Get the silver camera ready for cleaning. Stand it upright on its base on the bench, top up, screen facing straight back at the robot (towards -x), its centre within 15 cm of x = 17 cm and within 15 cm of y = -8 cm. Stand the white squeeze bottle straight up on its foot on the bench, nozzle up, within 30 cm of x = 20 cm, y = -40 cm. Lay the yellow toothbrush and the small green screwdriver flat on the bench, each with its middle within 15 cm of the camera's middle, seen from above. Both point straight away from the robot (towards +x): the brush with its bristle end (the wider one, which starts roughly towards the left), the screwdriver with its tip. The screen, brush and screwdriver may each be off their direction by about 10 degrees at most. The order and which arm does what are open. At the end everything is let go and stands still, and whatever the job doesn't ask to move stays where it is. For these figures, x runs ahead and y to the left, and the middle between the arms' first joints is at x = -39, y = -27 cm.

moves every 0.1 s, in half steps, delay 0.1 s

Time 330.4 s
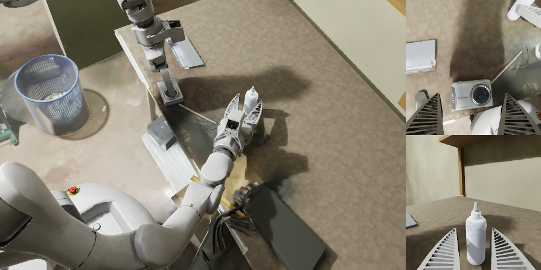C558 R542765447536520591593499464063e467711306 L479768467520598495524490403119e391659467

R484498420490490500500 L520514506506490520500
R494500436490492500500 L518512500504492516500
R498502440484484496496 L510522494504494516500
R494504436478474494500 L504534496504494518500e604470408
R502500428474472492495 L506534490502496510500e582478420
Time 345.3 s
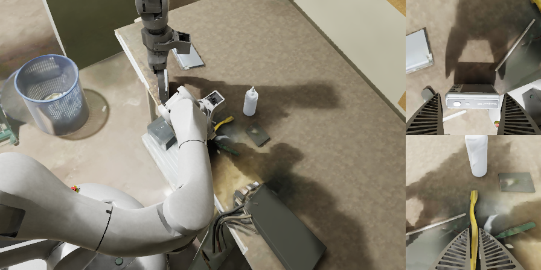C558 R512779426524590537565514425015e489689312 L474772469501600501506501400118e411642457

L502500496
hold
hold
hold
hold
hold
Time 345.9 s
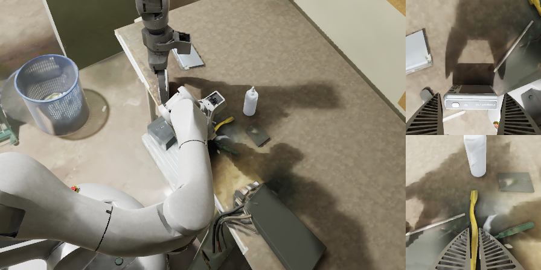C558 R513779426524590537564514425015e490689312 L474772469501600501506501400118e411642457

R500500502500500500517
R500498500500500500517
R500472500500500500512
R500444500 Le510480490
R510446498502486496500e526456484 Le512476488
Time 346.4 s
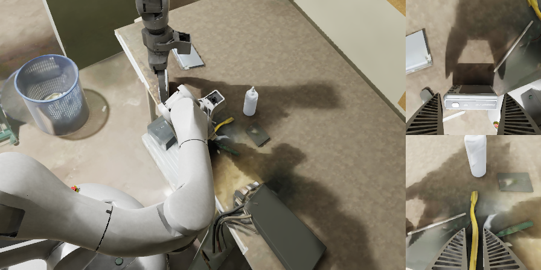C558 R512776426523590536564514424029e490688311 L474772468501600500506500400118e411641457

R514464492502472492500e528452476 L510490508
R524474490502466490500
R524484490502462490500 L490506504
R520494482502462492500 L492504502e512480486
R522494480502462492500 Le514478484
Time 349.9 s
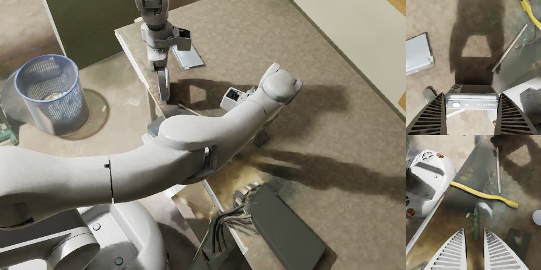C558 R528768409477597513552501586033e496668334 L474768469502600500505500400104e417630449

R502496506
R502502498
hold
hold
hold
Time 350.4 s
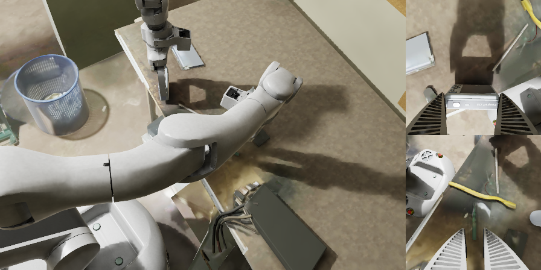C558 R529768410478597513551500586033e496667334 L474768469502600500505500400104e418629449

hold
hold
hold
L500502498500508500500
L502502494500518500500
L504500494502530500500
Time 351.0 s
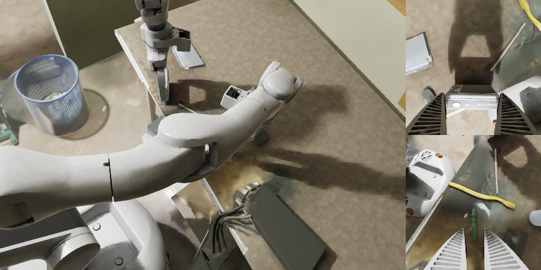C558 R529767410478597513552500586033e496667334 L474768468502600500502500400104e418628448

Re506488494 L506498490500538500500
Re506486494 L508498488500540500500
R504492506 L508498488500538500500
L508498488500540500500
R500504494 L508496488502540500500
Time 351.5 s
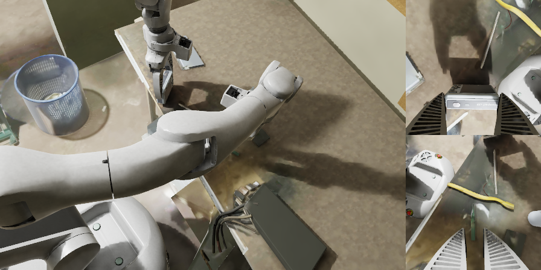C558 R529767410478597514552500585033e497665335 L475768465501600499470499405104e419626446

R500504496 L510496488502540498500
L510498488500540498500
Re506488494 L508498488500540500500
Re506486494 L508498488500540500500
R504494506 L510498488500540500500e496498506
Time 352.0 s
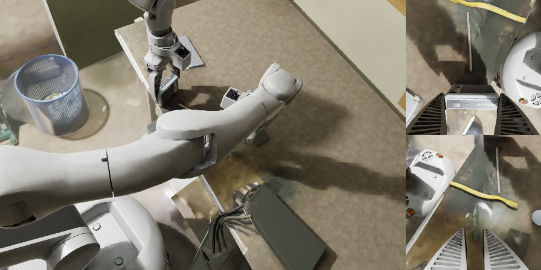C558 R528768409477597513552501585033e497665334 L477768462501600499441500419104e419623445

L508498488500540500500e494498508
R500502496 L504502486500538500500
R500502496 L504502488500538500500
L508498488500540498500
L508500488500540498500
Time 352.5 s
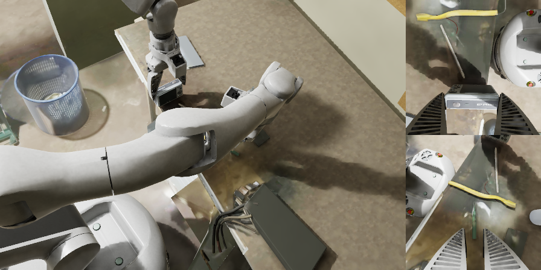C558 R529768409478597513552500586033e497664335 L479768459501600499415500447103e419623445

L508500486500540500500
Re504488494 L508500488500540500500
R496522504500502500500e500500500 L508500490500540500500
R494536510502504498500 L508500492502538500500
R486556506e486534508 L510500490502538498500e498506504
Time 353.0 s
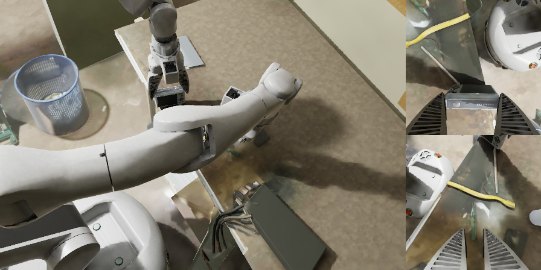C558 R529769411478597514552499585033e497664336 L480768455500600498402500480103e420623444

R482564500e478550516 L510500490500540498500e498508508
R486554494 L504504486498538500500
R486534494 L504504488500538500500
R494516496498500500494 L506504490500540500500
R498510496498500500494 L508504490500540500500
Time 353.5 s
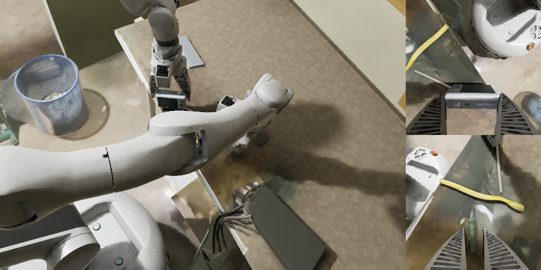C558 R526779412478597515554499584032e493670338 L482768452500600498401500515103e420624443

R500506496498500500488 L506504490500540500500
R498506494498500500488 L506506488500540500500
R496506494498500500488 L508506488500538500500
R498506494498500500492 L508504486500538500500
R504502494500500500494 L510504486500540498500e504516498
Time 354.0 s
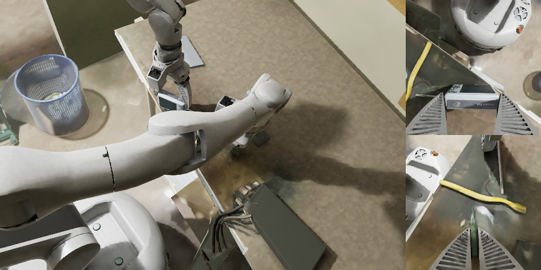C558 R526780412478597514554500584011e493671338 L483769449499600499412500548103e422626441

R502500496500500500495 L510504486500540498500e504516500
R498502498500500500495 L506506486498536500500
R498500500500500500495 L506506488498536500500
R500490500500500500504 L508506488500528498500
R500480500 L506508490500518498500
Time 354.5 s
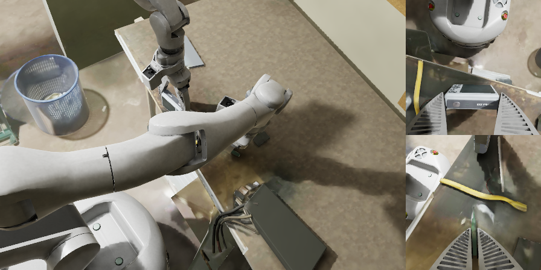C558 R526780411478597514553500585009e493670338 L484769447499600499432500574103e424630439

R502472502 L504506494500508500500
R504472504 L504506498
R504476504 L504504500
R502482502
R500484500 L502502500
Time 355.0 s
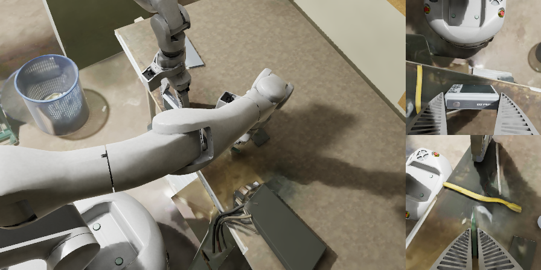C558 R526775412479597514553500585009e496666336 L485771446499600499437500577103e425631438

R500486500e508476496
R502486500
R502482508 L502502500
R498484508
R498492504
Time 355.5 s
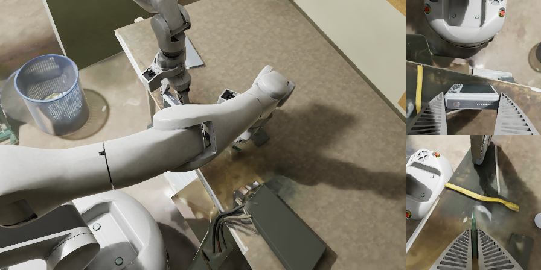C558 R526772411479597514553500584009e497662335 L485771445499600499437500577103e425631438

R500496502
hold
hold
R494498504502510502500 L500500500500500500516
R490498506504518504500 L500500500500500500516
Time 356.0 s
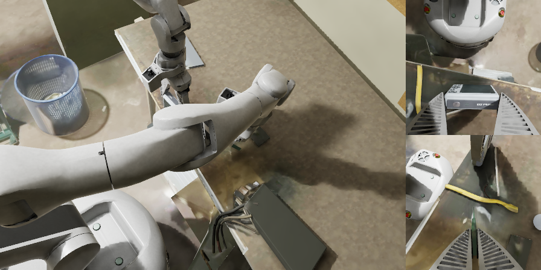C558 R526771412478597514554500584009e498661334 L485771445499600499437500577105e425631438

R486496506506528506500 L500474500500500500512
R484496508508534506500 L500448500
R484496504506534506500 L492430508498498500500
R486496502506530504500 L482428516498496500500
R488496504506524504500 L480434518
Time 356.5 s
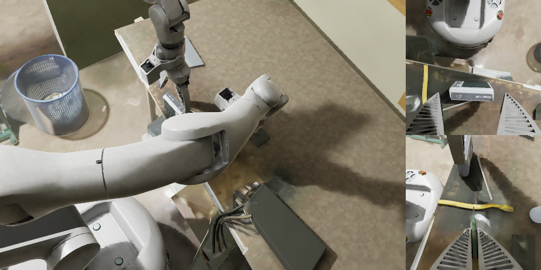C558 R521771414479594525574499568009e501656326 L484762446499600499436500577118e423624440

R488494506504522504500 L470440526500492500500
R488494510506524504500 L458444534500490500500e450448538
R486494510506526504500 L456446540502488500500e444450542
R492496504504516504500 L474466526500492498500
R492496504502514504500 L474466524500494498500
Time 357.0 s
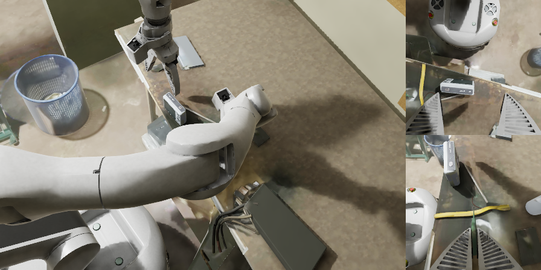C558 R518771415481592533586499551009e503653318 L476749453498600499432500573118e413612447

R488496508504520504500 L464456530500492500500
R486498506506524504500e500510470 L458448538500490500500
R492498504504514502500e500512478 L474464522500494500500
R488506498502516504500 L472464520500494500500
R486504504502520504500 L460458526498492500500
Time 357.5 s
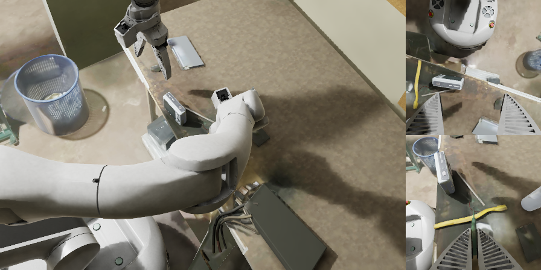C558 R516770417485591539593500537009e503654314 L469740460499600499428500569118e404605451

R482502502502524506500 L454448534498490500500
R488502500502514504500 L472466518498492500500
R486504502502520504500 L490486504
R480502510502530506500 L496498498
R474506506500536510500 L496500498
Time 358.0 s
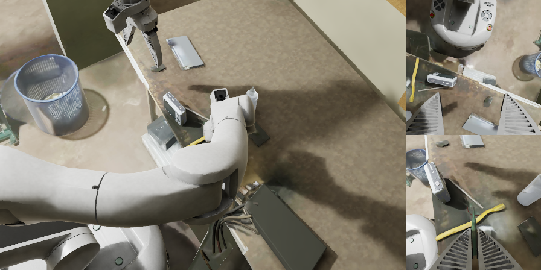C558 R514770419489589544598503518009e503656310 L463732464499600499424500565118e398600453

R474508504500536510500 L496500498
R474510502498536510500
R474510504496536510500
R476510506494534510500e492534502
R474512506494534510500e492536506
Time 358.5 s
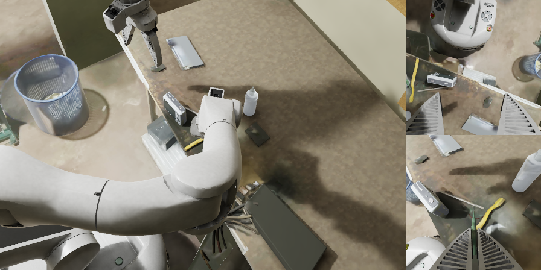C558 R509770422497589546598511485009e502660309 L463732464499600498424500565118e397600453

R468522498492536512500
R470516502492534512500
R474508514494534510500
R476510514494536510500
R474510514496536510500
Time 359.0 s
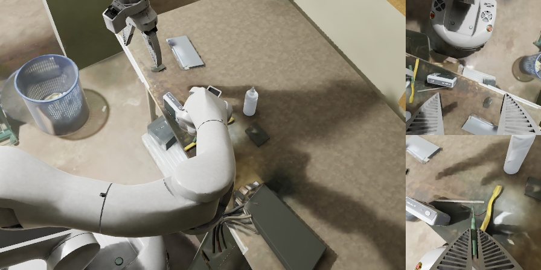C558 R503773423503592540587518454009e500666312 L462732464499600498424500565118e397600453

R472508514496534510500
R474508512494532510500
R478508512494530510500e490526516
R484510510498524508500e492522512
R486516504498518506500
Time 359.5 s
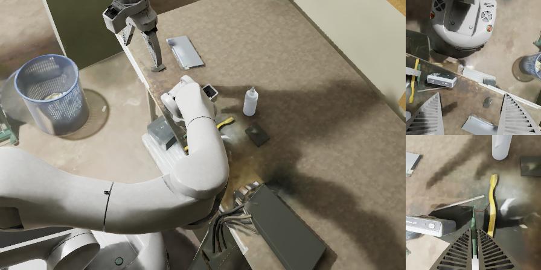C558 R498774426505594534568522430009e499670315 L462732464499600498424500565118e397600453

R492514502498510502500
R494514502
R498508502
R500510500e504490506
R500512500e504488506
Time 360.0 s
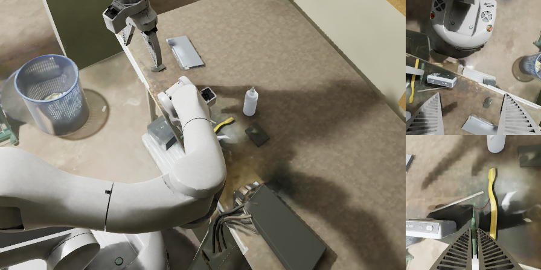C558 R497777425506594533564522426009e498672317 L462732464499600498424500565118e397600453

R504498510
R504498508
R502504504
R502504504
hold
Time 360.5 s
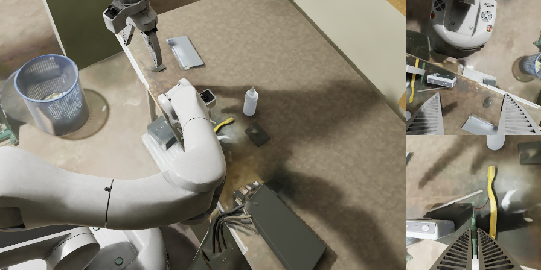C558 R497778426506594533564522426009e498671317 L462732464499600498424500565118e397600453

hold
hold
R500502500500500500516
R500502500500500500516
R500476500500500500512
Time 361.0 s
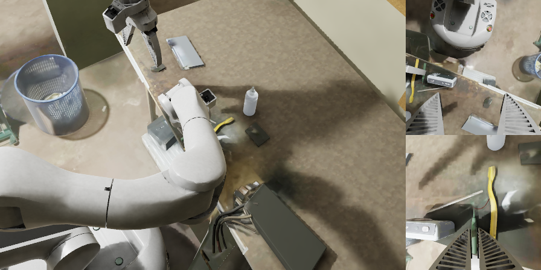C558 R497779426506594533563522426017e499671317 L462732464499600498424500565118e397600453

R500450500
R512418488500500500521
R524404474500500500521
R536398464502500500539
R542398460502500498529e514432452
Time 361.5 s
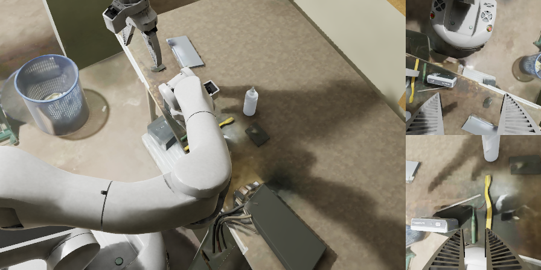C558 R499764422505594533563522426048e501665313 L462732464499600498424500565118e397600453

R530436474500500498516e510452472
R516468496
R500492500
R500494500
R500494500
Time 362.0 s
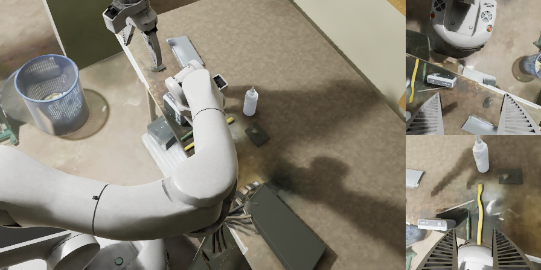C558 R503755418506594533563522426070e502657308 L462732464499600498424500565118e397600453

R500496500
hold
hold
hold
hold
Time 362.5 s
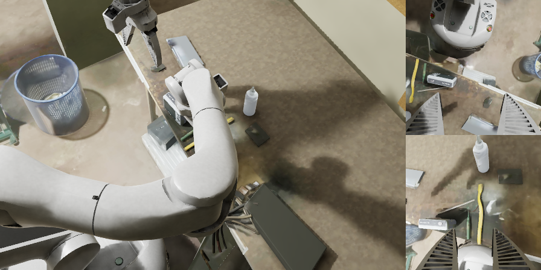C558 R503754418506594533564522426070e502657308 L462732464499600498424500565118e397600453

hold
hold
hold
hold
hold
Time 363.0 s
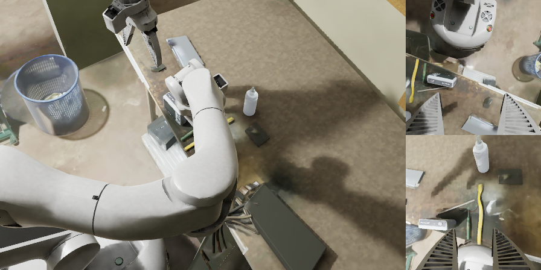C558 R503754418506594533563522426070e502657308 L462732464499600498424500565118e397600453

hold
hold
hold
hold
hold
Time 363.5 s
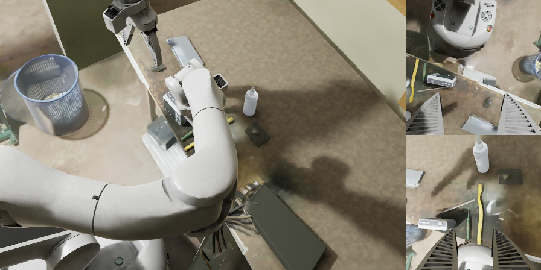C558 R503754418506594533563522426070e502657308 L462732464499600498424500565118e397600453

done
